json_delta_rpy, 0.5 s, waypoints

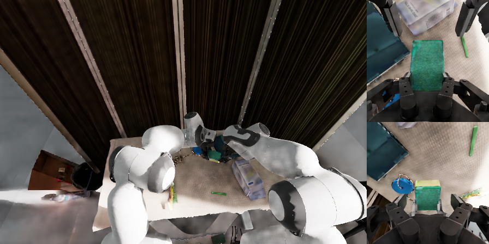R 473 -147 202, 16 46 -88, -94 35 2, 83. L 501 -80 161, -14 -35 -93, -93 36 1, 49. Camera -104 66 1131, 67 0 -74, -2 -100 -2

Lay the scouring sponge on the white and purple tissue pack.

{"right": {"position": {"x": 10.4, "y": 17.4, "z": -37.7}, "rotation": {"roll": -0.8, "pitch": -1.0, "yaw": -0.3}, "grip": 1.00}, "left": {"position": {"x": 0.4, "y": 0.3, "z": 0.0}, "rotation": {"roll": -0.1, "pitch": 0.0, "yaw": 0.1}, "grip": 0.11}}
